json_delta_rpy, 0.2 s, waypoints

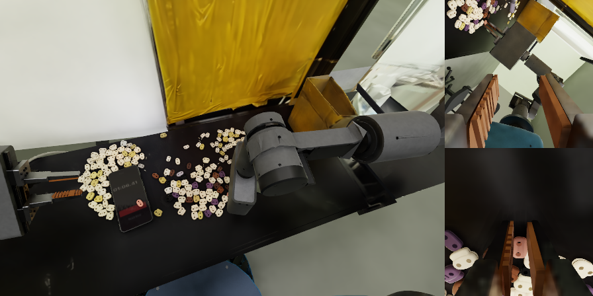R 377 -147 15, -1 0 -100, -93 36 0, 9. L 403 157 195, 2 -97 -24, 61 -17 77, 27. Base. Head -16 60. Camera 228 -15 548, 47 -22 -86, -26 -96 10

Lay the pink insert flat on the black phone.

{"right": {"position": {"x": 1.3, "y": 1.0, "z": 8.2}, "rotation": {"roll": 0.2, "pitch": 0.0, "yaw": 0.1}, "grip": 0.08}, "left": {"grip": 0.41}, "head": {"pan": 0.1, "tilt": -0.1}}
